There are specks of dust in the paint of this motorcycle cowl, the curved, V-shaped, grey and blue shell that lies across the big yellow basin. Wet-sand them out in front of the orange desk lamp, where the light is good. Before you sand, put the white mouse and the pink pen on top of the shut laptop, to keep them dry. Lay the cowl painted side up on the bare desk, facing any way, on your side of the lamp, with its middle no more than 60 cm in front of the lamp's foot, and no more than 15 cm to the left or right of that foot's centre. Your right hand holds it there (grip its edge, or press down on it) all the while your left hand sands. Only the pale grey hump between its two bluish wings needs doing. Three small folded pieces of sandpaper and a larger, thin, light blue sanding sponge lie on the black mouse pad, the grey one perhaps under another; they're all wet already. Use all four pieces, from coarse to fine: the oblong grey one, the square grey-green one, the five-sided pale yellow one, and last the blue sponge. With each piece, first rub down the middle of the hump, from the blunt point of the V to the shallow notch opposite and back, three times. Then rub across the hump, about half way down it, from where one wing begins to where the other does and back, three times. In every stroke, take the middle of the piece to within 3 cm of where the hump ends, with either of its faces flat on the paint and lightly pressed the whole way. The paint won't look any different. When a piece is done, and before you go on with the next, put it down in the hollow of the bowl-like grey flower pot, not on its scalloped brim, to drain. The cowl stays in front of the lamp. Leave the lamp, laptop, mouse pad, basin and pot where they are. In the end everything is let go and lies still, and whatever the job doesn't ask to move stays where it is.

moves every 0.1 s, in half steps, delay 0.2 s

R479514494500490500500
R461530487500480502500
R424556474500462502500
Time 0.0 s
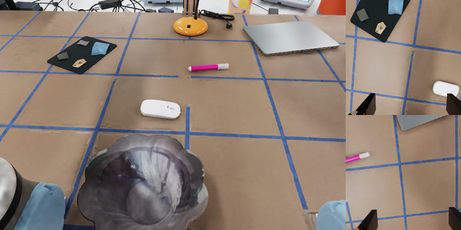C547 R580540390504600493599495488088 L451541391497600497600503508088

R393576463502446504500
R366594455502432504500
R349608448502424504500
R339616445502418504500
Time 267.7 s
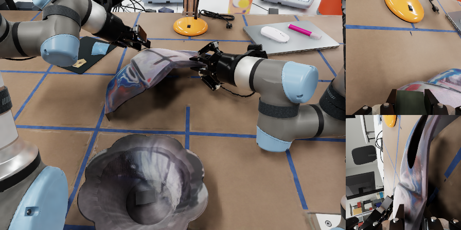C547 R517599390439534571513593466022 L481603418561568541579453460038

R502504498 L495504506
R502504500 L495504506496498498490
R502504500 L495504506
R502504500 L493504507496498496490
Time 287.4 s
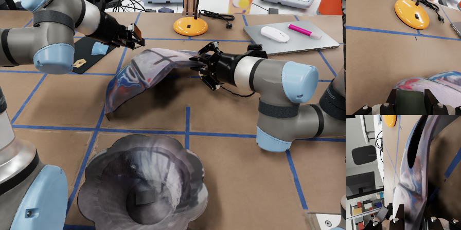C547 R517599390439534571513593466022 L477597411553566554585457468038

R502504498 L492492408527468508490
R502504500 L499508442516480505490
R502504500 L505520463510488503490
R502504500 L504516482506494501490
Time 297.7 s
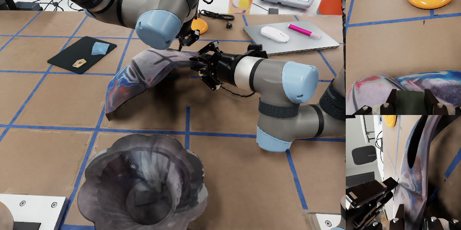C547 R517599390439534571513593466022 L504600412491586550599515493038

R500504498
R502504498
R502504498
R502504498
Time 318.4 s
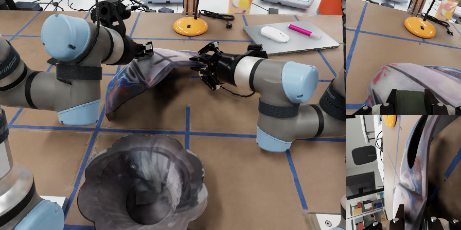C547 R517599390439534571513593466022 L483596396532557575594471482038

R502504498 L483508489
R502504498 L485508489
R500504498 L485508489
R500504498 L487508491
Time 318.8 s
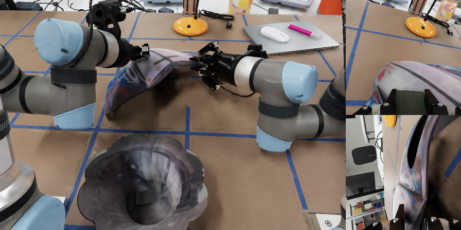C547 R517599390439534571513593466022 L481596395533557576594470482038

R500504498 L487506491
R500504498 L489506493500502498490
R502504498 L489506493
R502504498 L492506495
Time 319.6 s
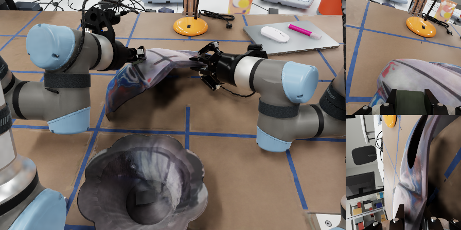C547 R517599390439534571513593466022 L478597394534556576593469481038

R500504498 L492506495
R502504498 L492506495
R500504498 L492506495
R502504498 L491506493
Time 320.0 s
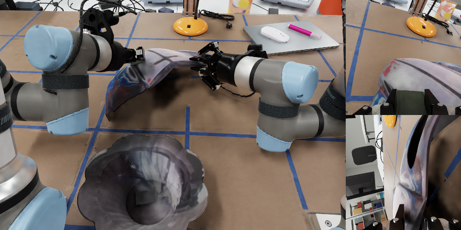C547 R517599390439534571513593466022 L478597393534556576593469481038

R502504498 L492506495
R500504498 L494504495
R500504498 L496504496
R502504500 L496504498
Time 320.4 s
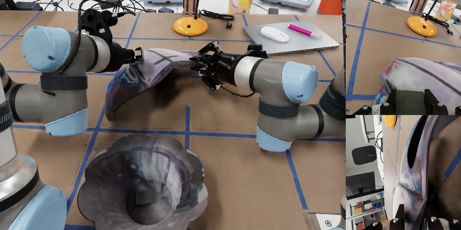C547 R517599390439534571513593466022 L477597393534556576593469481038

R500504498 L498504498
R502504498 L498504498
R500504498 L498504498
R502504498 L498504498
R500504498 L498504498
R500504498 L498504498
R500504498 L498504498
R502504498 L498502498
R502504498
R502504498 L500500500
R500504498 L502498502
R500504500 L506498505
R500504498 L509496507
R500504498 L513496509
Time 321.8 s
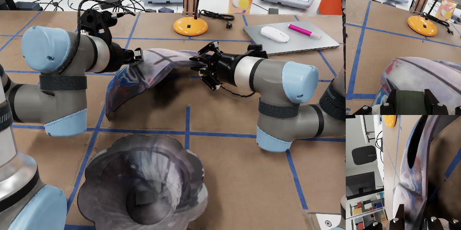C547 R517599390439534571513593466022 L477598393534556575593469481038

R502504498 L515496509
R502504498 L517496509498500502490
R502504498 L517496509
R500504498 L517496509
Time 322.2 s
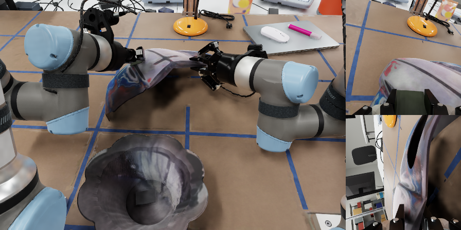C547 R517599390439534571513593466022 L478597394534556575593469481038

R500504498 L517494509
R500504498 L519494510500500502490
R500504498 L517494509
R502504498 L517496509498498502490
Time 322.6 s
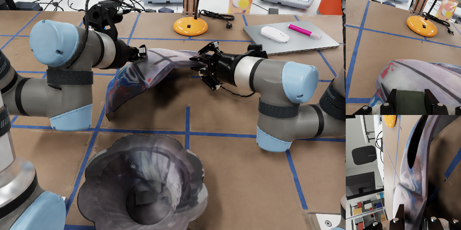C547 R517599390439534571513593466022 L479597395533557575594470482038

R502504498 L519496508
R502504498 L519496508498500504490
R500504498 L519496508
R500504498 L517496509498500504490
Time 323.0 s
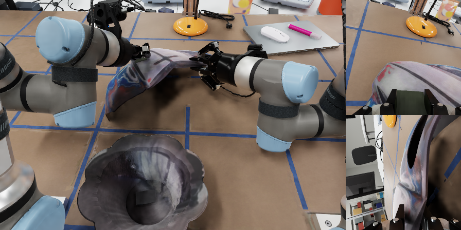C547 R517599390439534571513593466022 L481596396532558575594470483038

R500504498 L517496511
R500504498 L517496511496500504490
R500504498 L517496511496500504490
R500504498 L517494511497500506490
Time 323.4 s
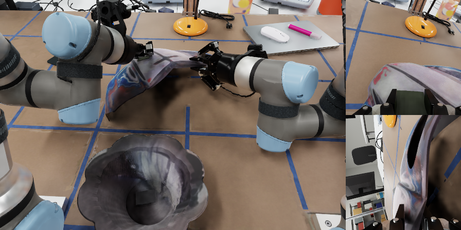C547 R517599390439534571513593466022 L483596397531558575594472483038

R502504498 L517494509497500506490
R502504498 L517494509495500506490
R502504498 L517494511495498506490
R500504498 L519494510495498508490
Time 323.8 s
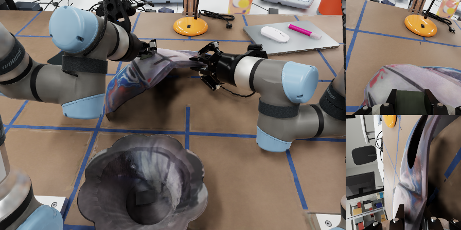C547 R517599390439534571513593466022 L485596398530560574595474483038

R500504498 L519494512493498509490
R500504498 L519494512493498511490
R502504498 L519494512491498513490
R502504498 L519494512491498513490
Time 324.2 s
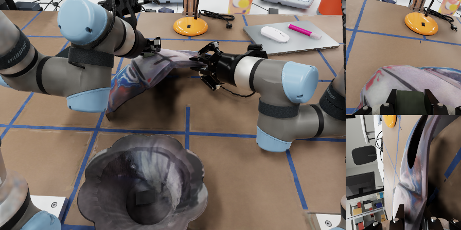C547 R517599390439534571513593466022 L487595400527563573596477485038

R500504498 L519494512491498515490
R500504498 L519496512491498515490
R500504498 L519496510489498515490
R500504498 L517498511489498515490
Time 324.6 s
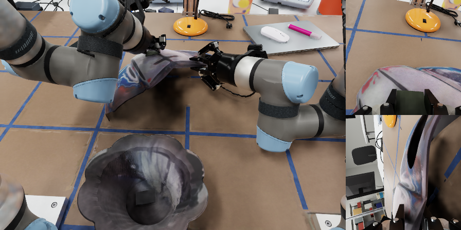C547 R517599390439534571513593466022 L489595401523567570597481486038

R502504498 L517498511489498515490
R502504498 L517500511489498515490
R500504498 L517500511489498515490
R500504498 L517500511489498515490
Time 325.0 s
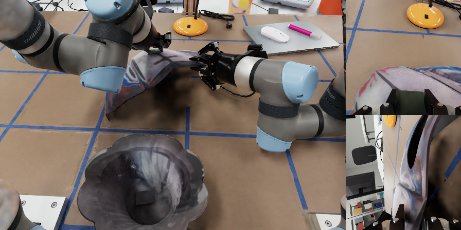C547 R517599390439534571513593466022 L491595402518572567598487488038

R502504498 L519502510489498515490
R500504498 L519502512489498515490
R500504498 L519504512489498515490
R500504498 L519506514487498517490
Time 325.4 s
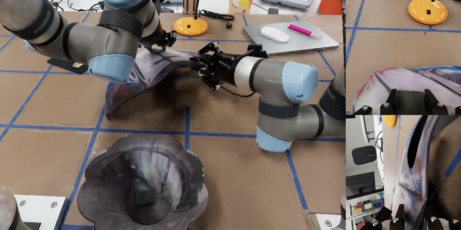C547 R517599390439534571513593466022 L493595404512576564599493490038

R500504498 L521506516487496517490
R500504498 L523508516487496517490
R502504498 L523508516487496517490
R502504498 L519506512491498513490
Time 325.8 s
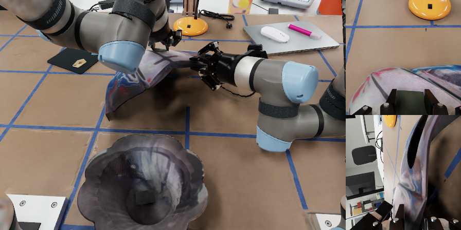C547 R517599390439534571513593466022 L495596405506579560600499491038

R500504498 L519506512491498511490
R500504498 L517506513491498511490
R502504500 L517506513493498509490
R500504498 L515506511493498509490
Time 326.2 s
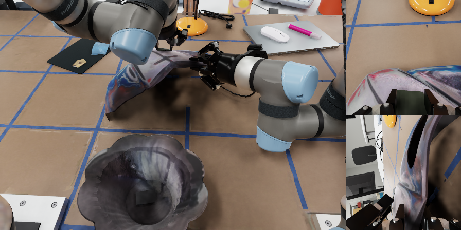C547 R517599390439534571513593466022 L498597407501582557600504492038

R500504498 L515506511493498509490
R502504498 L515506509493498509490
R500504498 L513506509493498509490
R500504498 L511506507495500506490
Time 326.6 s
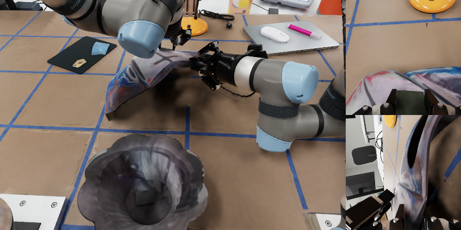C547 R517599390439534571513593466022 L499597409497584554599508493038

R500504498 L511506507495500506490
R500504498 L509506507496500504490
R502504498 L509504507
R502504498 L508504505496498504490
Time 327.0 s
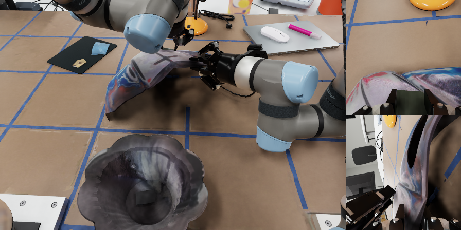C547 R517599390439534571513593466022 L501598410495585552599511493038

R502504498 L508504505
R500504498 L508504505
R500504498 L508504505496500504490
R500504498 L506504503
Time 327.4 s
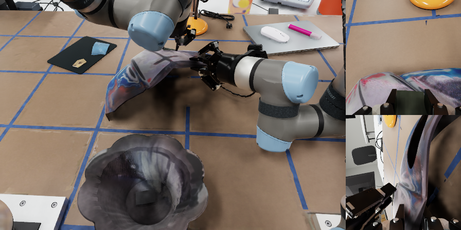C547 R517599390439534571513593466022 L502599410493586551599512493038

R502504498 L506504503
R500504498 L506504503
R500504498 L506504503498500502490
R500504498 L506504503
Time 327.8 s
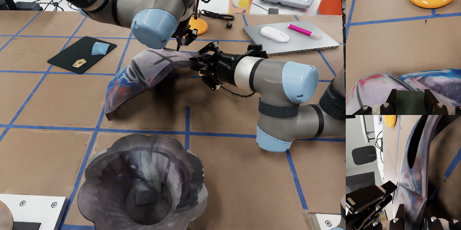C547 R517599390439534571513593466022 L502599411492586550599513493038

R500504498 L506504503496498502490
R500504498 L506504503
R502504498 L504504504
R502504498 L504502502
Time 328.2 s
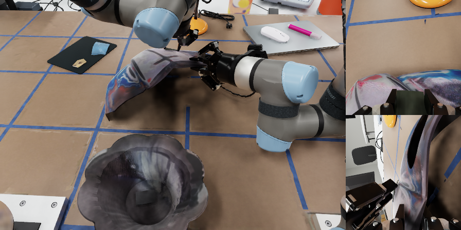C547 R517599390439534571513593466022 L503600411491587549599514493038

R502504498
R500504498
R500504498
R500504498
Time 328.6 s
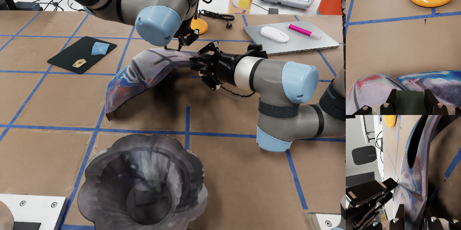C547 R517599390439534571513593466022 L503600412490587548599515494038

R500504498
R500504498
R500504498 L500500500
R502504498
R502504498 L500502500
R500504498
R500504498
R500504498 L498500498
R500504498 L494498497502502500490
R500504498 L489494491506502496490
R502504498 L483492485507502493490
R502504498 L481492486507502491490
R502504498 L479490484507502491490
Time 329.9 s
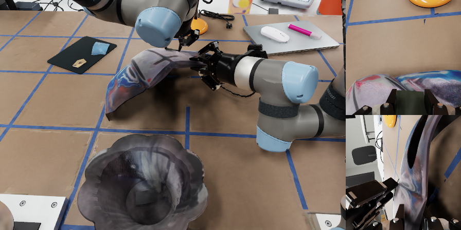C547 R517599390439534571513593466022 L503600411491587549599514493038

R500504498 L476490482509502489490
R500504498 L479490484507502491490
R500504498 L479490484509502489490
R500504498 L477490484509502487490
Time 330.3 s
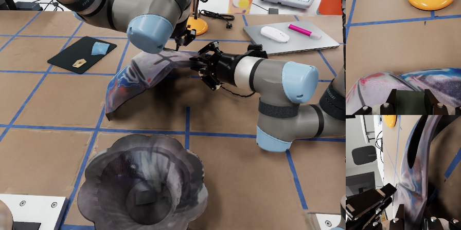C547 R517599390439534571513593466022 L501599410495585553599510493038

R500504498 L481492488507502489490
R502504498 L479494486509502489490
R502504498 L479494486509502487490
R500504498 L477494484511502487490
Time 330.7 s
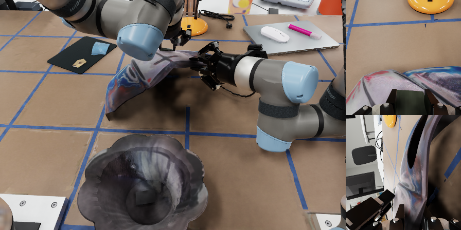C547 R517599390439534571513593466022 L499597408500583556600506492038

R500504498 L476492482511502485490
R500504498 L476492482511502485490
R500504498 L476492482511504485490
R500504498 L476496482511504485490
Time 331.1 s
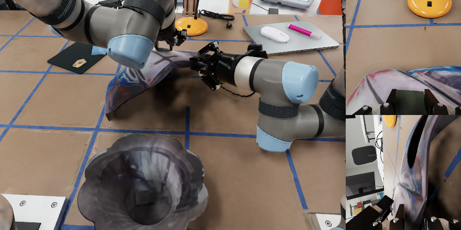C547 R517599390439534571513593466022 L497596406505580560600501491038

R500504498 L479496486511504485490
R502504498 L479496486511502485490
R502504498 L481496486511502485490
R502504498 L481498488511502485490
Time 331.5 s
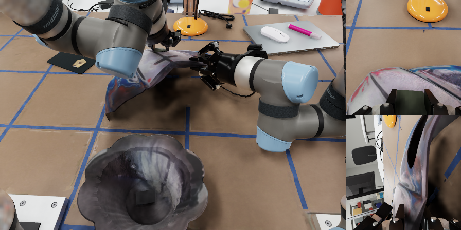C547 R517599390439534571513593466022 L495596404511577563599495490038

R500504498 L481498488511502485490
R500504498 L481500488511502485490
R500504498 L481500488511502485490
R500504498 L481500488511502485490
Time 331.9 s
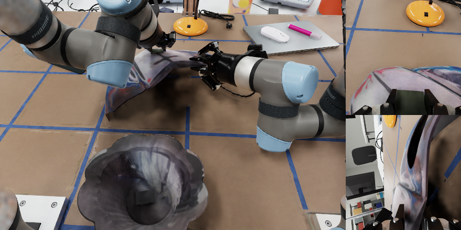C547 R517599390439534571513593466022 L493595403516573567599489488038

R502504498 L481502488511502485490
R500504498 L481502488509502485490
R502504498 L481504488509502485490
R500504498 L481504488509502485490
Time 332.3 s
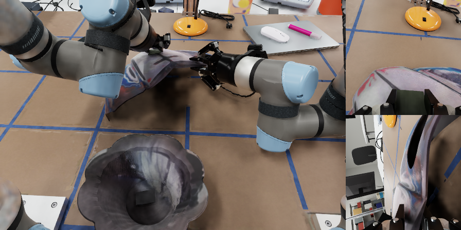C547 R517599390439534571513593466022 L490595401521568570598483487038

R500504498 L479504488509502487490
R502504500 L477504486509502487490
R500504498 L475506484507502487490
R500504498 L474506482507502489490
